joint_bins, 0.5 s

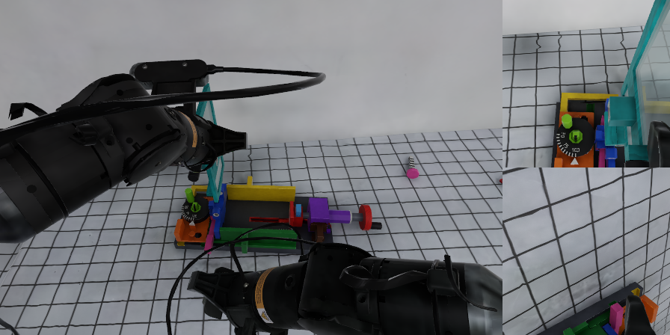R joints 69 95 -63 -10 26 -96, 183 93 150, 29 52 -80, 9 82 56, 33. L joints -38 82 -74 32 50 -50, 360 118 276, 70 -7 -71, -7 -100 4, 7. Camera 24 39 577, 69 2 -72, -1 -100 -4

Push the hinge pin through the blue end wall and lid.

130 151 114 183 115 146 86 128 128 128 128 128 128 0
